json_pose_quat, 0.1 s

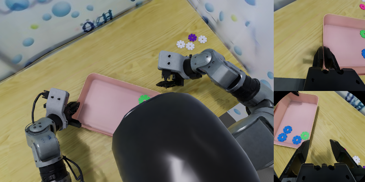R 250 -129 81, 37 54 -76, 82 -57 0, 55. L 299 144 37, 41 -57 -71, -71 -69 15, 3. Camera 78 43 703, 25 -13 -96, -46 -89 0
{"right": {"position": [0.250, -0.129, 0.081], "rotation": [0.164, -0.830, -0.434, -0.309], "gripper": 0.055}, "left": {"position": [0.299, 0.144, 0.037], "rotation": [0.209, 0.864, -0.332, 0.315], "gripper": 0.003}}

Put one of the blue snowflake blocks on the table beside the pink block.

{"right": {"position": [0.201, -0.055, 0.088], "rotation": [0.211, -0.776, -0.509, -0.307], "gripper": 0.049}, "left": {"position": [0.298, 0.144, 0.035], "rotation": [0.208, 0.866, -0.331, 0.313], "gripper": 0.000}}
